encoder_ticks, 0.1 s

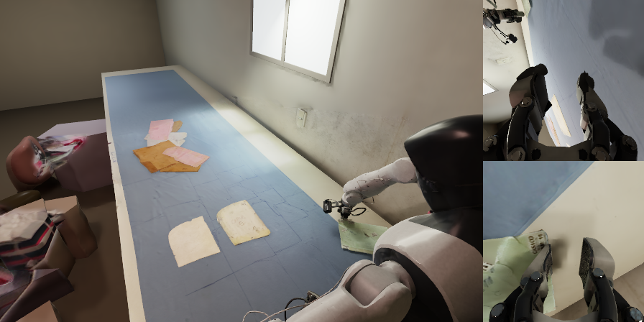R joints 23 -85 -83 -70 29 -7 26, 525 -280 19, 23 -17 -96, 77 -57 28, 34. L joints 94 -4 -29 -119 150 29 -4, 190 196 65, 45 -77 -45, -22 39 -89, 33. Camera -166 680 1077, 76 -35 -55, -42 -91 0
2308,1082,1104,1246,2382,1966,2345,34,3120,2000,1719,692,3759,2374,2003,33

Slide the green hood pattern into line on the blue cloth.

2312,1077,1107,1227,2376,1965,2337,36,3120,2000,1719,692,3759,2374,2003,34
